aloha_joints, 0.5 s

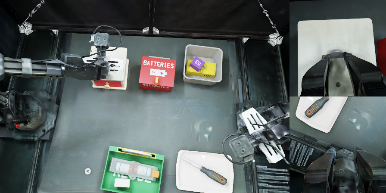R joints 29 -38 37 0 83 2, -88 -302 224, -7 12 -99, 88 47 0, 31. L joints 16 0 31 43 55 -99, 211 171 121, 58 0 -82, -1 -100 -1, 23. Camera -182 12 923, 30 0 -95, 4 -100 1
[0.279, -0.002, 0.544, 0.750, 0.962, -1.721, 0.31, 0.515, -0.660, 0.642, -0.006, 1.447, 0.041, 0.42]

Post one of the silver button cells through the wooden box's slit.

[0.269, -0.002, 0.548, 0.759, 0.964, -1.735, 0.17, 0.515, -0.660, 0.642, -0.006, 1.447, 0.041, 0.45]
